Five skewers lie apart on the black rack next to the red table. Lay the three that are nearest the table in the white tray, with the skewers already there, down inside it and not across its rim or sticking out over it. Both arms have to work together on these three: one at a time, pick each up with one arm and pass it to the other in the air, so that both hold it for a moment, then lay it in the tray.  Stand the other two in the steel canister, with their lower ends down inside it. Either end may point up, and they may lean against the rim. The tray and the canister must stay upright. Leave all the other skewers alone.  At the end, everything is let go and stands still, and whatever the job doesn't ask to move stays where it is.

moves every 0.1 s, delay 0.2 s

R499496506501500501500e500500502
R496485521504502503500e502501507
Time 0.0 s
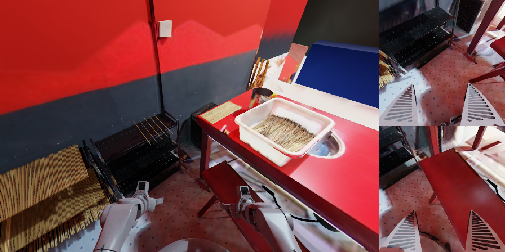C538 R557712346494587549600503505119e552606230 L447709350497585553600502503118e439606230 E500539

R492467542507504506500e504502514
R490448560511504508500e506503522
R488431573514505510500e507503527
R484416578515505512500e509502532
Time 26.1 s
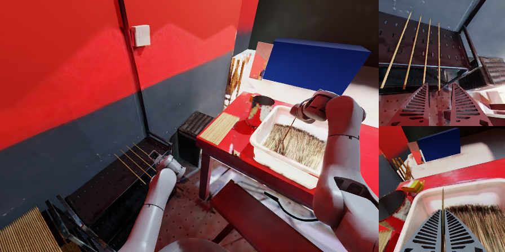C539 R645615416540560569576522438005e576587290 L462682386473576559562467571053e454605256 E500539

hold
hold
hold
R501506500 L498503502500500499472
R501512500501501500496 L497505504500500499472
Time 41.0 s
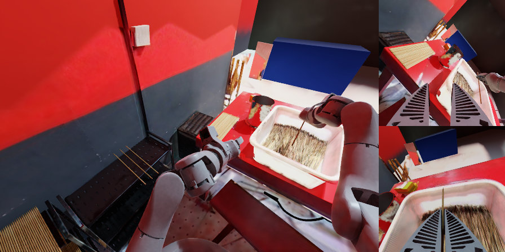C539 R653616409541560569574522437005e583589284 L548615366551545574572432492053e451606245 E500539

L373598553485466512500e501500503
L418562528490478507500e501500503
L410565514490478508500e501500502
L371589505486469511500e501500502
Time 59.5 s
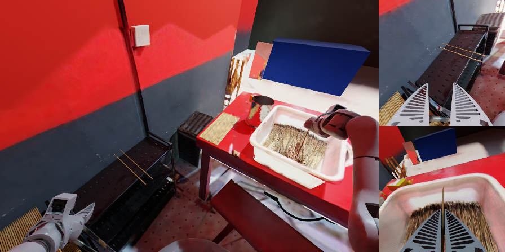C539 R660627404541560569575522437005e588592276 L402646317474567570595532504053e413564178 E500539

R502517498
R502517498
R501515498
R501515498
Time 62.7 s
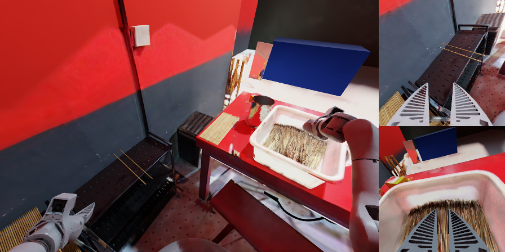C539 R660628404541560569575520437024e588592275 L402646317474567570595532504053e413564178 E500539

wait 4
R485493509502497499500e498502499
R444475529507487498500e495505494
R387455547512474497500e491510489
R344444545515466497500e488512484
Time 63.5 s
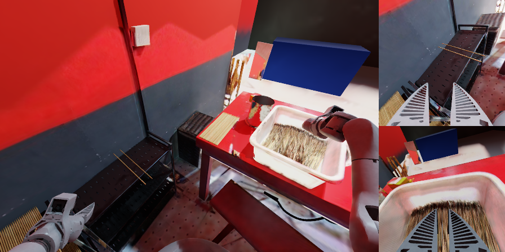C539 R655625407539558572578521441024e588593275 L402646317474567570595532504053e413564178 E500539

R399466523510479498500e492508489
R397469508509479500500e493508488
R371464501510474500500e492508487
R391470495508479501500e493507489
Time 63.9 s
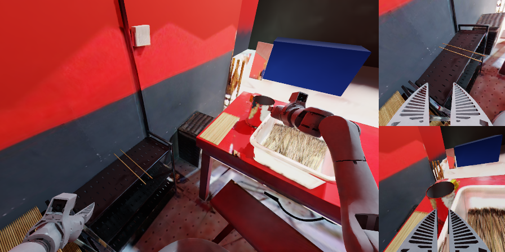C539 R602606422507542590595525481024e584597270 L402646317474567570595532504053e413564178 E500539

R456487495504491501500e497503495
R490497499
hold
hold
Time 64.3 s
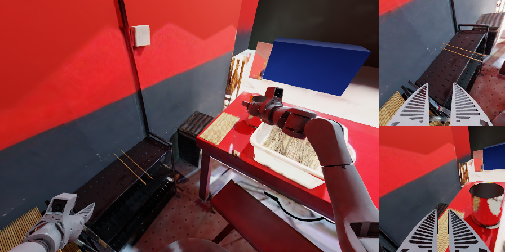C539 R574599421489536593596526501024e582599267 L402646317474567570595532504053e413564178 E500539

hold
R495506501499500499500e496501501
R479523503497498499500e490502501
R455546504495494499500e483504501
R433564502493491498500e475505500
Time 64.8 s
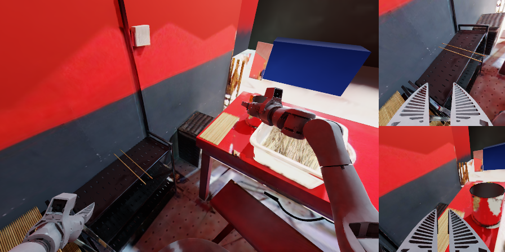C539 R573601421489537592597526501024e580599267 L402646317474567570595532504053e413564178 E500539

R412577496492488496500e469505500
R394582487492485494500e465504499
R380583474493481492500e462503498
R371578461495477490500e461501497
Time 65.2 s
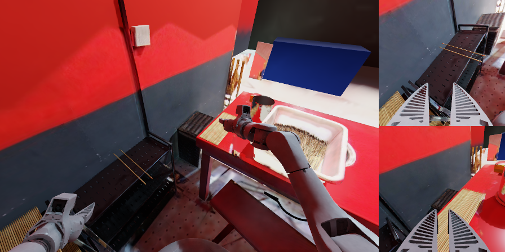C539 R537635419477549584597519516024e569601266 L402646317474567570595532504053e413564178 E500539

R369571448497474489500e462500496
R375561439499473488500e464498495
R387550435501473488500e467497495
R403539436502475489500e472496495
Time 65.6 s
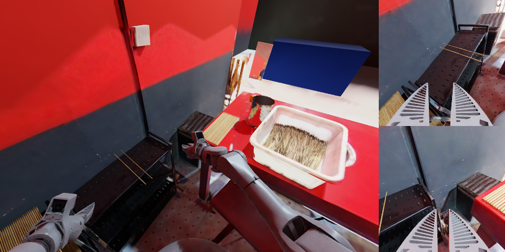C539 R490663402460558571589507545024e556602264 L402646317474567570595532504053e413564178 E500539

R422530442503478491500e477496496
R444520456503482493500e484497497
R468511474502489496500e490498499
R487502491501496499500e496499500
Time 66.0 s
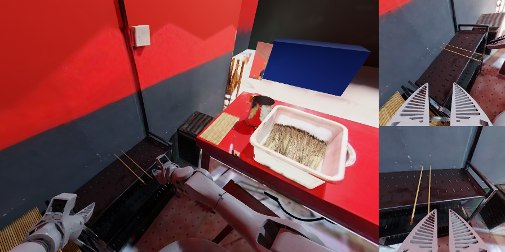C539 R451680375447564555567492574024e545601262 L402646317474567570595532504053e413564178 E500539

R496499498
R498499500
hold
hold
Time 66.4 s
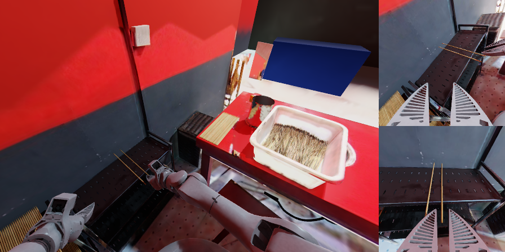C539 R448681373445564554564490576024e542600262 L402646317474567570595532504053e413564178 E500539

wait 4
R497505502
R495510504501500499500
R494512505
R495508505
R496508506
R495510507
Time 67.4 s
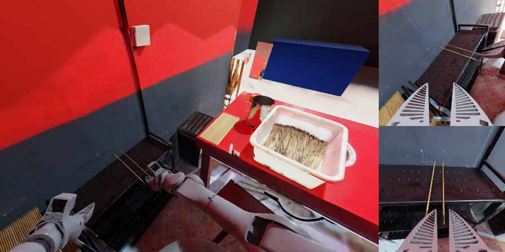C539 R446685374446564554564490576024e539598264 L402646317474567570595532504053e413564178 E500539

R495511508
R494510508
R494510507
R494506505
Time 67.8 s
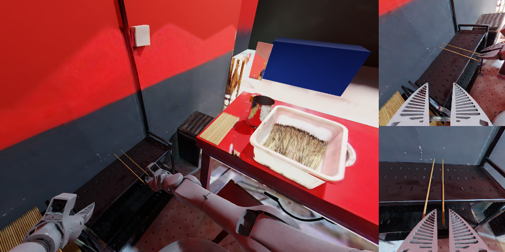C539 R444690376446564554564489576024e534594268 L402646317474567570595532504053e413564178 E500539

R495501503500499500476
R497499502500499500476
R499499501500500501493
Re504502500
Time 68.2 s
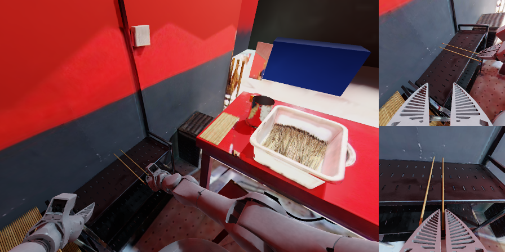C539 R443692378446564554563489577004e529590271 L402646317474567570595532504053e413564178 E500539

hold
R504499504
R503494499
R505491495
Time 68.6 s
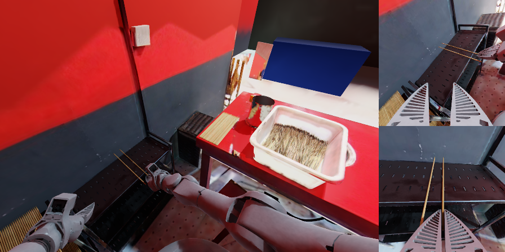C539 R442691378445564554563489577004e531591271 L402646317474567570595532504053e413564178 E500539

R508492493
R508492493
R505496494
R504496493
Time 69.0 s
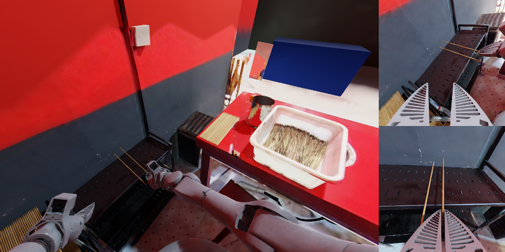C539 R444687378445563554563489577004e536595269 L402646317474567570595532504053e413564178 E500539

R504492492
R505490492
R505491491
R502496492
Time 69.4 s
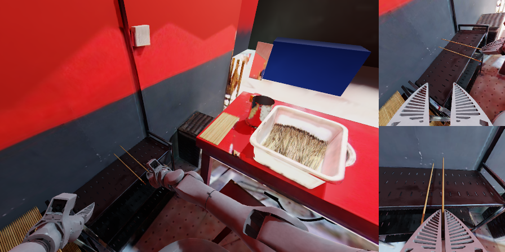C539 R445682377445563555563489577004e540598266 L402646317474567570595532504053e413564178 E500539

R500501493
R499503494
R498503494
R498503494
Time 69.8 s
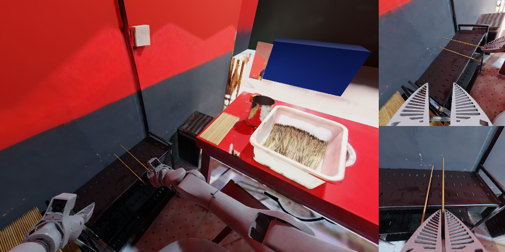C539 R447680376446564555563489576004e543599265 L402646317474567570595532504053e413564178 E500539

R498503494
R498503495
R498502497
R499501498
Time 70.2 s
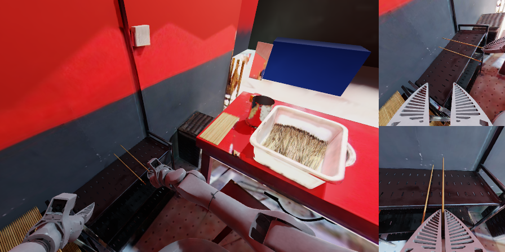C539 R447680375445564554563489577004e543599265 L402646317474567570595532504053e413564178 E500539

hold
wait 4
R503495507502500500497e502500502
R513484525506499500497e508500506
R528465549513498500497e518501511
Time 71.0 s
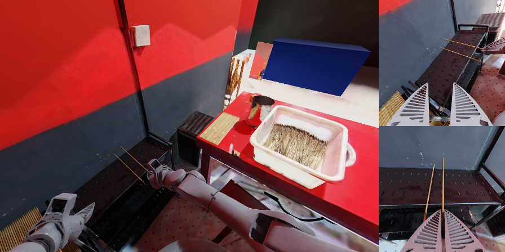C539 R447681375445564554563489577004e544599265 L402646317474567570595532504053e413564178 E500539

R545445571520497499497e528500516
R558426581526495497497e537499519
R569407582531492493497e545496522
R576392575535489488497e552491524
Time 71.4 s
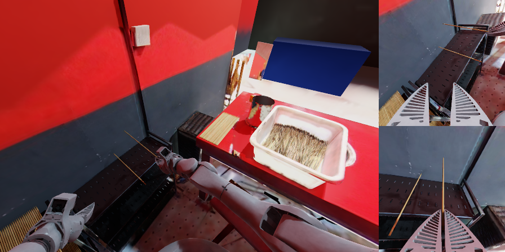C539 R463660399443549566559468574004e555599270 L402646317474567570595532504053e413564178 E500539

R581384562537486481497e558486524
R584384544537484473497e561479523
R586391527536484465497e564473520
R589404513534485457497e564466516
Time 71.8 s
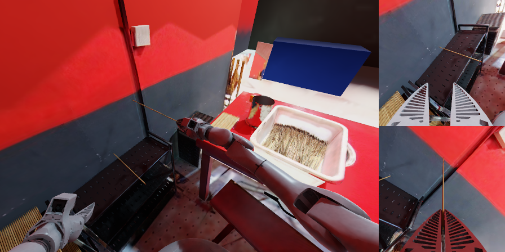C539 R494615423439529574531423555004e576593279 L402646317474567570595532504053e413564178 E500539

R596418504530489450497e562461511
R605431500526494445497e559456506
R616437499523499443497e555453501
R626436497519504443497e549452496
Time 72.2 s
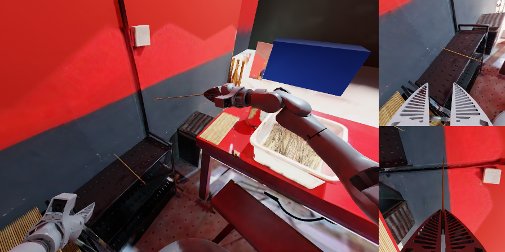C539 R532582426449537578462409518004e600579283 L402646317474567570595532504053e413564178 E500539

R629433494516510445497e542453492
R625427489513513450497e535456490
R613425484511515457497e528461489
R594429482510514465497e521468488
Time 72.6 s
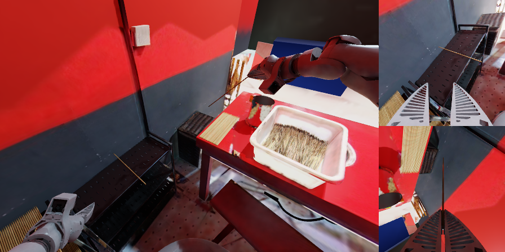C539 R583556423491543590409459510004e617562281 L402646317474567570595532504053e413564178 E500539

R568443483507511475497e515476490
R541464488504507485497e508485494
R518482494502504494497e503494498
R506494498
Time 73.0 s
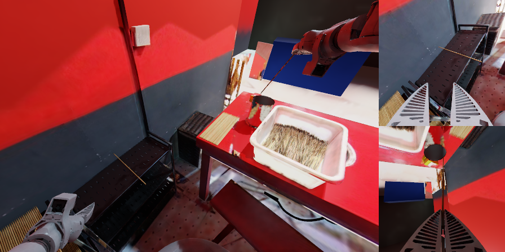C539 R612535417519532593403494522004e624552277 L402646317474567570595532504053e413564178 E500539

R502497500
hold
R501498500
hold
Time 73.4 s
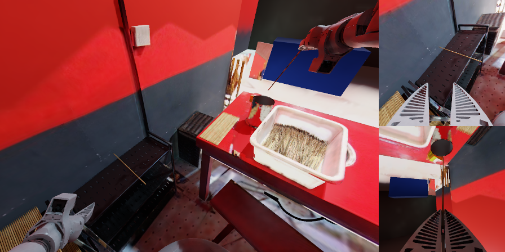C539 R613533416521531593403495524004e625551277 L402646317474567570595532504053e413564178 E500539

hold
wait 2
R503512506499501500498e498504501
R510543522497504501498e491515506
R514577537495506501498e483527512
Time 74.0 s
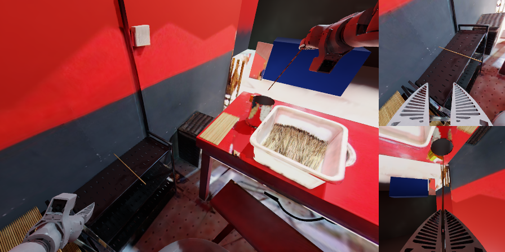C539 R614535417522532592403495525004e623553278 L402646317474567570595532504053e413564178 E500539

R507600541494506498498e475534514
R497604537494504495498e472534514
R488588527495502494498e474528511
R488554516498500496498e482518507
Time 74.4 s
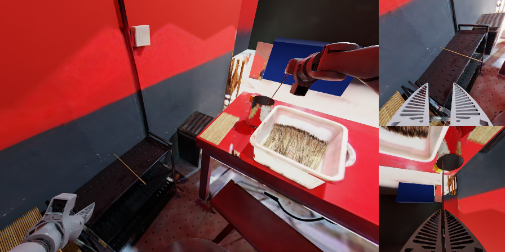C539 R618573432531538587405503532004e617562282 L402646317474567570595532504053e413564178 E500539

R493518508e492507503
R498504502
hold
hold
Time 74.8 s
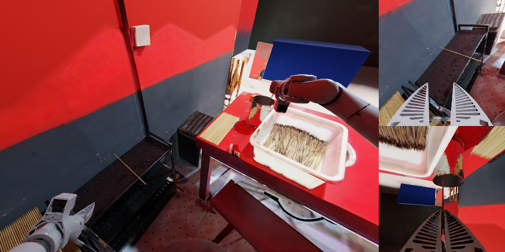C539 R614587436532539586406507532004e611568284 L402646317474567570595532504053e413564178 E500539

hold
R501500501500500500540
R500500501500500499540
R500500500500500499536
R500499500500500500514
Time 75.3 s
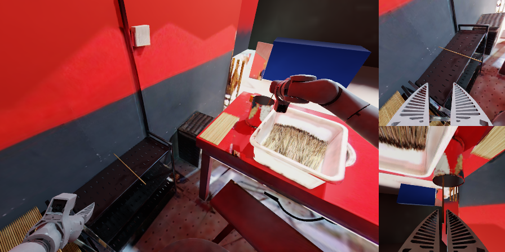C539 R614587436532539586406507532037e611568284 L402646317474567570595532504053e413564178 E500539

R501499500500500500506
hold
hold
hold
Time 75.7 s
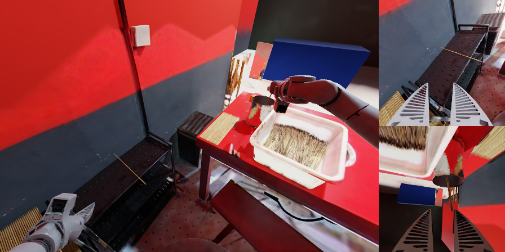C539 R614587436532539586406507532050e611568284 L402646317474567570595532504053e413564178 E500539

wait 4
R499477498500501501500e501492506
R497433492e504476515
R496418490501500499500e506471516
R498450494e503482509
R500485499
hold
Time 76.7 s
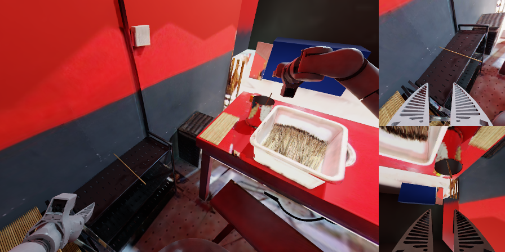C539 R613564433533539586406507533050e613561288 L402646317474567570595532504053e413564178 E500539

hold
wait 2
R493506501499499502500e499501500
R475520503498496507500e496506501
R449538505496493514500e491512501
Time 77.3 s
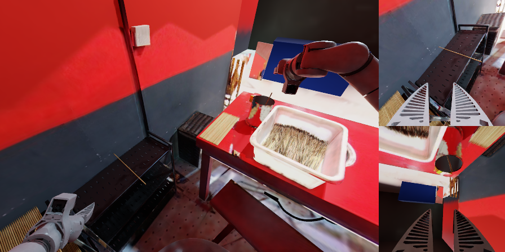C539 R613565433532539586406506532050e612561289 L402646317474567570595532504053e413564178 E500539

R424556505494490522500e485519502
R402566501493488528500e480525501
R384571494491488534500e476530499
R371571486489490540500e471533497
